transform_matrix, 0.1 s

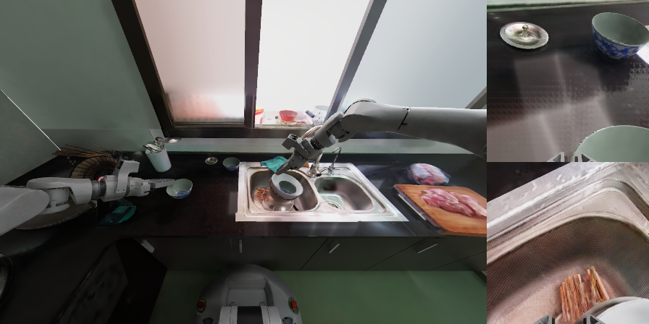R 578 -161 138, 30 39 -87, 84 -55 4, 17. L 506 367 137, 67 -48 -57, -46 -87 20, 4. Base. Camera 54 25 615, 78 0 -62, 0 -100 0
right matrix: 0.459 0.837 0.297 0.578 0.740 -0.546 0.393 -0.161 0.492 0.039 -0.870 0.138; gripper: 0.017
left matrix: 0.590 -0.458 0.666 0.506 -0.128 -0.867 -0.482 0.367 0.798 0.199 -0.569 0.137; gripper: 0.004
base: 0.000 0.000 0.000

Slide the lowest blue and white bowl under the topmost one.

right matrix: 0.460 0.839 0.291 0.575 0.740 -0.543 0.396 -0.170 0.491 0.033 -0.871 0.132; gripper: 0.019
left matrix: 0.590 -0.457 0.666 0.506 -0.128 -0.867 -0.482 0.367 0.797 0.199 -0.569 0.137; gripper: 0.000
